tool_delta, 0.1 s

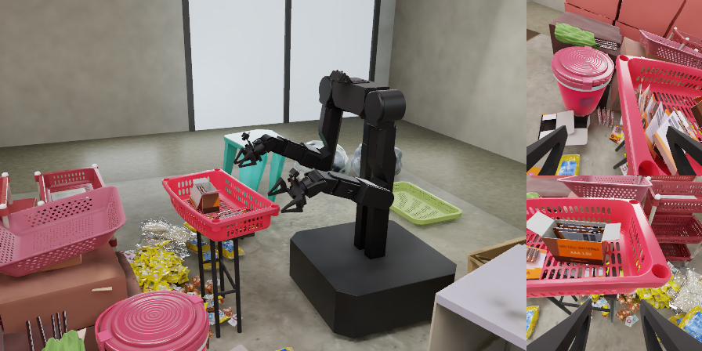R -110 671 1992, -78 48 -39, -45 -1 89, 48. L 50 670 1560, -87 35 -34, -44 -27 85, 99. Camera 797, 0 34 94, 100 0 0

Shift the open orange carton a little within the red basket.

R521500504511490488473 L500500500500500500500
